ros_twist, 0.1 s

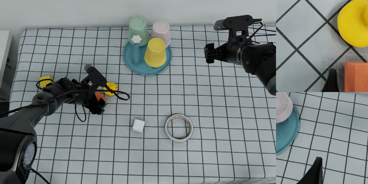R 457 -249 183, 64 6 -77, 9 -100 -1, 82. L 387 142 28, 27 -33 -90, -78 -63 0, 60. Camera 34 29 845, 41 -3 -91, -7 -100 0

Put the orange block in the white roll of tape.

right_twist: {linear: {x: 0.000, y: 0.000, z: 0.000}, angular: {x: 0.00, y: 0.00, z: 0.00}}
right_gripper: {position: 0.083}
left_twist: {linear: {x: 0.000, y: 0.000, z: 0.000}, angular: {x: 0.00, y: 0.00, z: 0.00}}
left_gripper: {position: 0.055}
